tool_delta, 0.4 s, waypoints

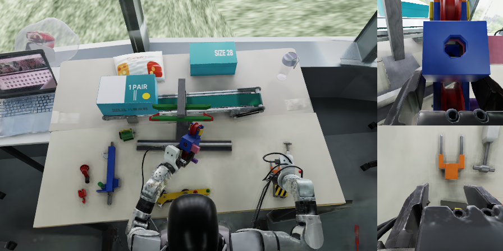R 324 1025 282, -2 92 40, 100 2 -1, 44. L -13 977 390, 62 18 77, 79 -20 -58, 50. Camera 1063, -1 90 45, 100 2 0

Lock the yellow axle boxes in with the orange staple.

R503510498497502501501 L500500500500501500458
